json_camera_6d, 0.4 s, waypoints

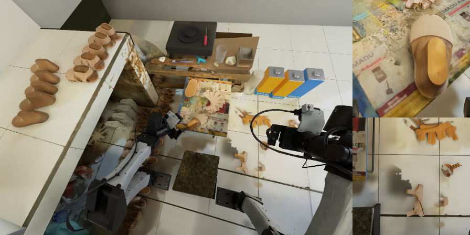R 377 59 451, 20 -10 98, 97 17 -18, 98. L 16 35 722, 69 -24 69, 62 68 -38, 80. Camera 1036, -11 -37 -92
{"right": {"position": [0.377, 0.059, 0.451], "rotation": [0.146, -0.981, -0.125, 0.969, 0.167, -0.181], "gripper": 0.098}, "left": {"position": [0.016, 0.035, 0.722], "rotation": [0.378, -0.689, -0.619, 0.620, 0.684, -0.384], "gripper": 0.080}}

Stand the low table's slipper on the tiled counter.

{"right": {"position": [0.377, 0.059, 0.451], "rotation": [0.146, -0.981, -0.126, 0.969, 0.167, -0.181], "gripper": 0.098}, "left": {"position": [0.098, 0.041, 0.785], "rotation": [0.303, -0.595, -0.744, 0.544, 0.749, -0.378], "gripper": 0.080}}
